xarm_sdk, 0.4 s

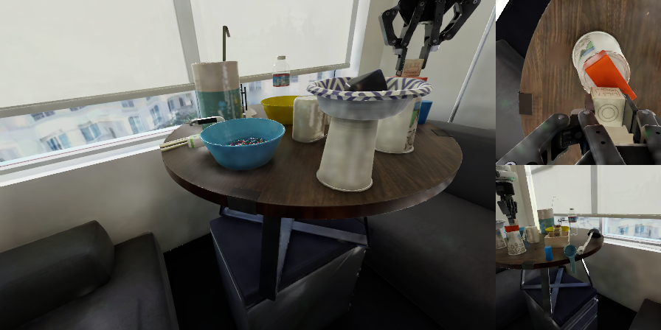R 374 -10 168, 0 -2 -100, 78 63 -2, 32. Camera 193 490 196, 75 -47 -47, -56 -82 -7
arm.set_servo_cartesian([373.9, -9.6, 167.5, -179.1, 0.7, 128.9])
arm.set_gripper_position(311)

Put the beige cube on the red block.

arm.set_servo_cartesian([369.2, 5.5, 166.5, -179.9, -0.5, 128.9])
arm.set_gripper_position(0)
